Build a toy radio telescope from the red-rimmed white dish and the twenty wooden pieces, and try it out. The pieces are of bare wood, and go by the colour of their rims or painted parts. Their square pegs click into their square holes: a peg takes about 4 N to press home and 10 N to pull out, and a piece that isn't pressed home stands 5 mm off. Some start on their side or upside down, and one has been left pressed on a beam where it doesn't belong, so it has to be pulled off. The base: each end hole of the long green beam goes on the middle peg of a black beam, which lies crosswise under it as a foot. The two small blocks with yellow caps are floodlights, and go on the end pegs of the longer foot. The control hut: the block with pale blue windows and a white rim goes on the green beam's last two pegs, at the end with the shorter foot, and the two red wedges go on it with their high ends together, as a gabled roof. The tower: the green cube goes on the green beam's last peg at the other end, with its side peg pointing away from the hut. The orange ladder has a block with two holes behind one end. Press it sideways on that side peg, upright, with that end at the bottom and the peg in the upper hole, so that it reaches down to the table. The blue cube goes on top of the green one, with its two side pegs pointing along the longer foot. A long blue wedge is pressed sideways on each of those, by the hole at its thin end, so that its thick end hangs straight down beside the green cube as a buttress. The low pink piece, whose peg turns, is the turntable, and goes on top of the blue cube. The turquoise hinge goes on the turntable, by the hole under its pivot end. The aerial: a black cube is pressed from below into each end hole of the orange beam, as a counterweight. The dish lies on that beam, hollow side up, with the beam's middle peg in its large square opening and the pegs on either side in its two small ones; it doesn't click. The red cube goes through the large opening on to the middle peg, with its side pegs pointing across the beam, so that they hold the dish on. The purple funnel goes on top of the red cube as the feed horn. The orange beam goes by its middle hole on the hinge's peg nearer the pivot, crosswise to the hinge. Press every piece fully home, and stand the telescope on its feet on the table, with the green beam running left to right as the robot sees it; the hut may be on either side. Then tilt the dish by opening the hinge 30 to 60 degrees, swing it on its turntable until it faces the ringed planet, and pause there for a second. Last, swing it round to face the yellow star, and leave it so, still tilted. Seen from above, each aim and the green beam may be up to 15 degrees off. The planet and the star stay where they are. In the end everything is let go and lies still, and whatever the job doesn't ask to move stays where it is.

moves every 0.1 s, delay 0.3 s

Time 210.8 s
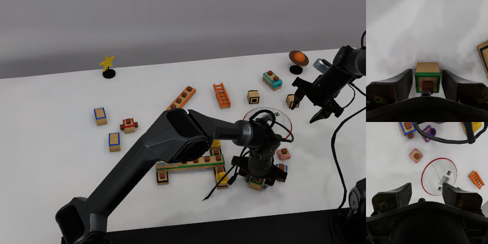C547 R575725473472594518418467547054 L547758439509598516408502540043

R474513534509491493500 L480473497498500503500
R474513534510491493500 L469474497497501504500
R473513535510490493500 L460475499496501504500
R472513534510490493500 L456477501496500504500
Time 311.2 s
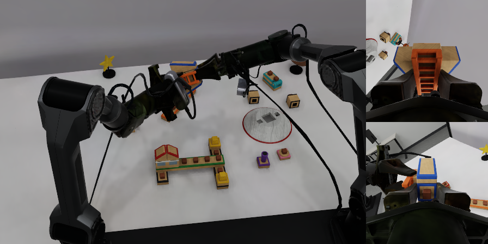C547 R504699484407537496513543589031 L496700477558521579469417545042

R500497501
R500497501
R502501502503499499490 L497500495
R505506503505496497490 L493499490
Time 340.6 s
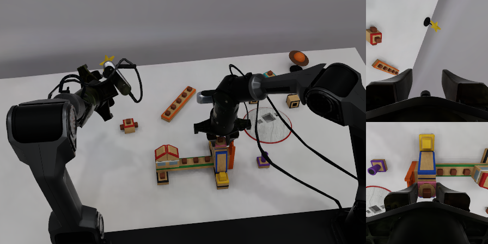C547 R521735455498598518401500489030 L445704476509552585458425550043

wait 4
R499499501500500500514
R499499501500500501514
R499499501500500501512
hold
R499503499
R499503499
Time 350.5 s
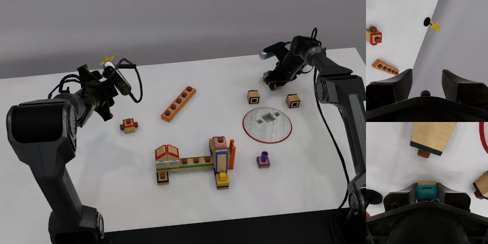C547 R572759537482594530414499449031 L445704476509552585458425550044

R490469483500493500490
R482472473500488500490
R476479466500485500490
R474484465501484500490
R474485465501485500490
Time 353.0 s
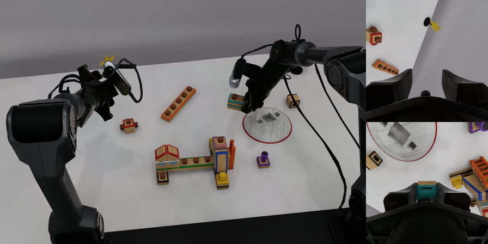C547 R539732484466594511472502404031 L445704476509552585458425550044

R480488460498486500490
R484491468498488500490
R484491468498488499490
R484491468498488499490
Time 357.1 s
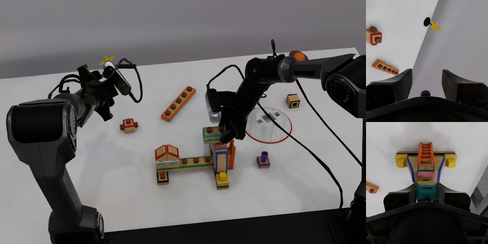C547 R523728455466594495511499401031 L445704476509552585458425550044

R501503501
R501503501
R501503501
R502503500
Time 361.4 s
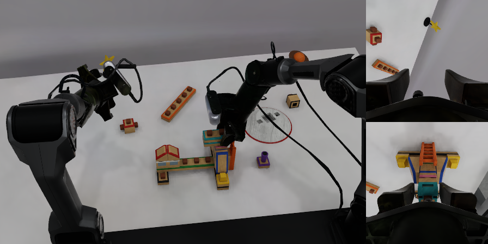C547 R522730455465593496511500401044 L445704476509552585458425550053

R502497500 L500504515497497497500
R503490500 L500507529495493495500
R503490499 L500506526495493495500
R504484500500501500500 L504510527493493494500
R505478502 L508514530492493492500
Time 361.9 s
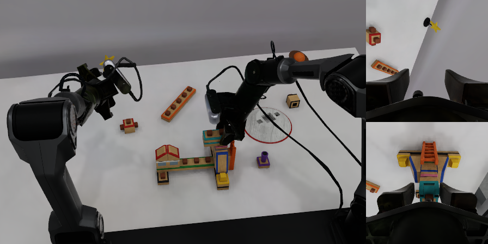C547 R522729456465594496512500401044 L445705480508553584455426551053

R506473503500502500500 L510517537491492491500
R506479503 L508513526493493492500
R508486509500507500500 L512515523492493492500
R510491515500511500500 L516518525491493491500
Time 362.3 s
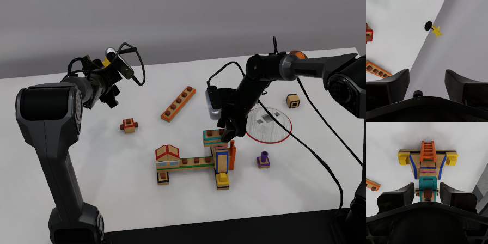C547 R523724456465594496511500401044 L446708491505559581446433552053

R512491521500515501500 L521522530490492490500
R509492517500511501500 L516517520492494492500
R508495517501511501500 L519519517492494492500
R508497518501512501500 L523521518491495491500
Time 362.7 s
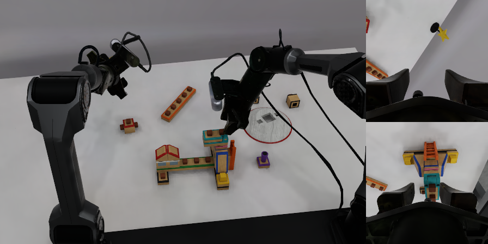C547 R525721459466594498502499400044 L450714500504565576437443553053

R510499522501515500500 L529525521490494489500
R508499519501512501500 L523519515492496492500
R508501521501513501500 L525520511491497492500
R508504522501513501500 L529522511490497491500
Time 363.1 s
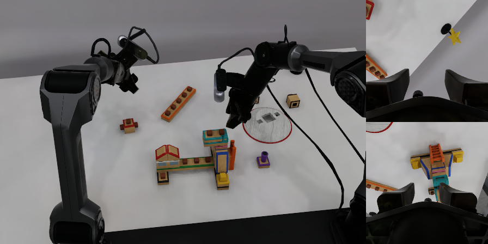C547 R528720463466594502489498401044 L456721507506571570428454552053

R509505525501516500500 L534525513489496490500
R508504521501512500500 L528520508492498493500
R508505521502513500500 L529520505492498492500
R509506523502513501500 L532521504491498491500
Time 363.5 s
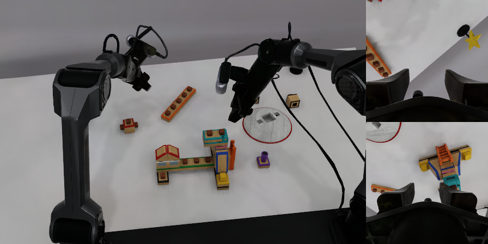C547 R530720469466594506476498403044 L464728512510577563422466553053

R510507526501516501500 L538524505490497490500
R508506521501512501500 L531519502491498492500
R508506521501513500500 L532519500491499492500
R508507522502513500500 L534520499491499492500
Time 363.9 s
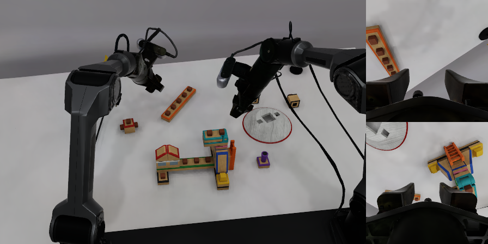C547 R533722475467594511462498407044 L473735515515581557418478553053

R510508526502516500500 L539523498490499491500
R509506521502512500500 L532518496492500493500
R511508526501515501500 L529522496492500494500
R513510531501519501500 L527526499493500494500
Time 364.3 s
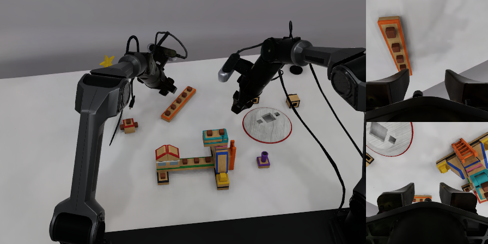C547 R535724480470594516450498414044 L482743516520585549416489553053

R511509526502516501500 L521519499495500495500
R512510528502518500500 L514511497496500497500
R513511531502519500500 L508502497
R516513537502523500500 L505496499
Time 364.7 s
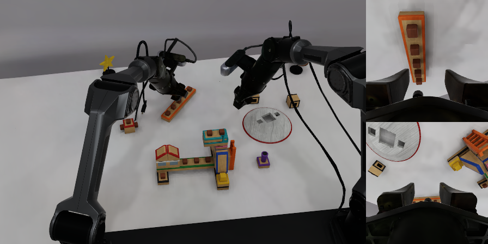C547 R538727487473594520435498424044 L490751515525587543415498553053

R518515539502525501500 L505496499
R518516539502526501500 L505497498
R518517539502526501500 L504498498
R518519539502526501500 L503498499
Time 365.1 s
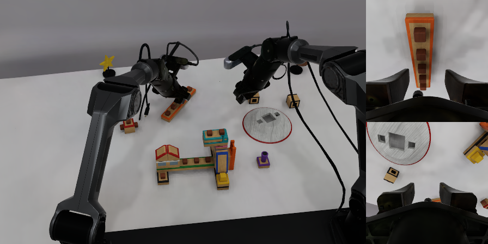C547 R542731496479594526420499440044 L491752515526587542415499553053

R518520539502525500500 L502498500
R513514527502517500500
R511514523501515500500
R510514521501513500500
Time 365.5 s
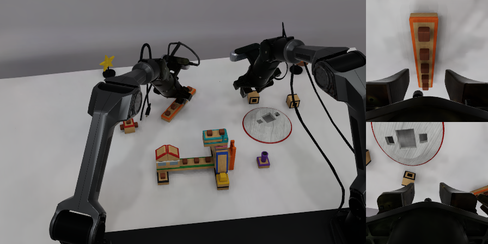C547 R546737508487594531406499465044 L492752515526587541416500553053

R511514522501514501500
R511512515500511500500
R510512511500508500500
R507511508500505499500
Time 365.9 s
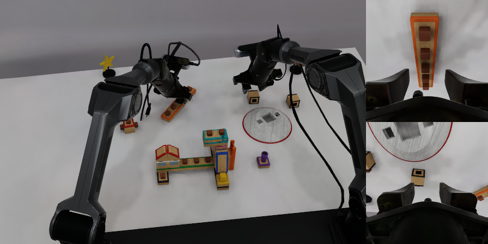C547 R549742515492594534402499480044 L492752515526587541415500553053

R505511507500504499500
R505510506500503500500
R505509506500503500500
R505508506
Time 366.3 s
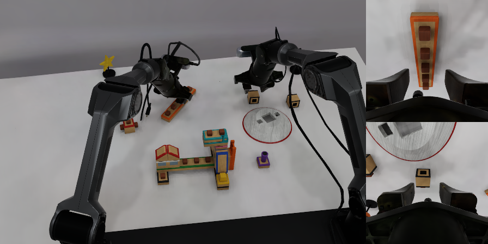C547 R550746518495594534401499487044 L492752515526587541415500553053

R505508507501503500500
R504507506
R504504505
R503501505
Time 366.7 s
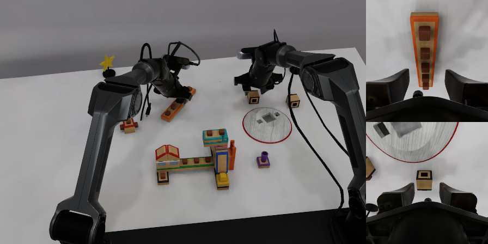C547 R551749518496594534401499490044 L492752515526587541415500553053

R502499505
R502499504
R503500504
R502500504
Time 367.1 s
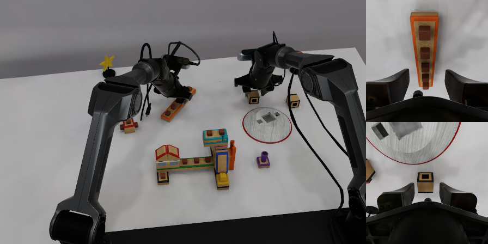C547 R551750519496594534400500491044 L492752515526587542415500553053

R502500502
hold
hold
hold
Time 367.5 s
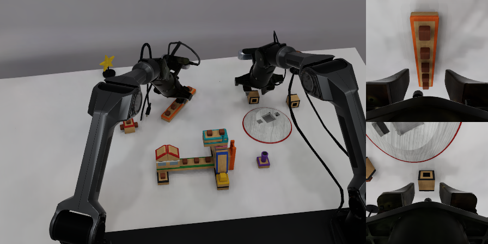C547 R552750520497594535400500491044 L492752515526587542415500553053

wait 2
R500507501500500500510 L501506501
R500512502500500500510 L502511502
R500515502500500500506 L502514503
R500512502 L502515502
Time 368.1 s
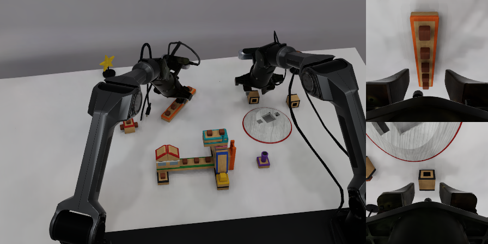C547 R552750520496594535400499491048 L492751515526587542415500553053

R500509503 L501515501
R500507503 L501513502
R499507504 L501513502
R499507504 L501513502
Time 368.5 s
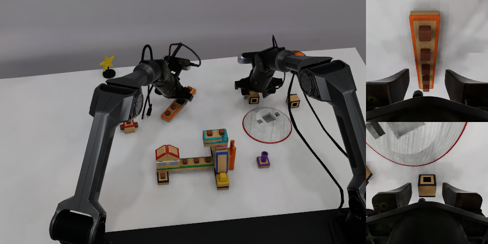C547 R552754520497594534400500491053 L493754515526587541416500554053

R499507504 L501513502
R500506503 L501512503
R500504503 L501509503
R500501502 L500507502
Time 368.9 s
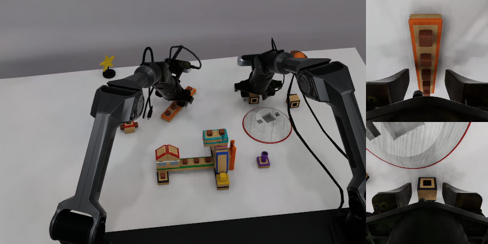C547 R552757521497594535400500491053 L493757515526587541416500554053

R500500502 L500505502
R499499502 L500505502
R499499502 L500505502
R499499502 L500505502
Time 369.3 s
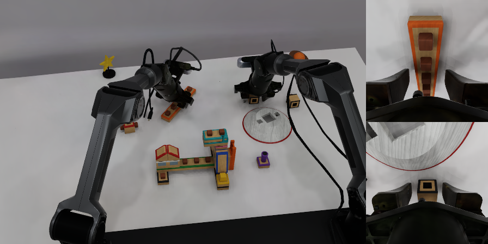C547 R552758521496594535400500491053 L493758516526587541416500554053

L500505501
L500503501
hold
hold
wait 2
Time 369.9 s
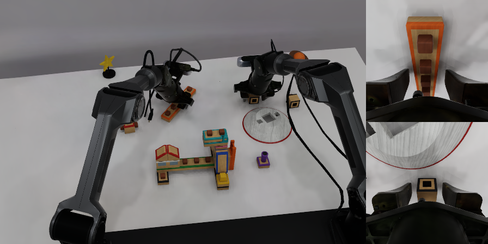C547 R552758521496594535400499491053 L493759516526587541415500553053

R500500500499500500460 L500500500500500500460
R500500500499500500460 L500500500500500500460
R501500499499500499460 L500500500500500500460
R501501497499500499470 L500500499500500500470
R501501497499500500470 L500500499500500500470
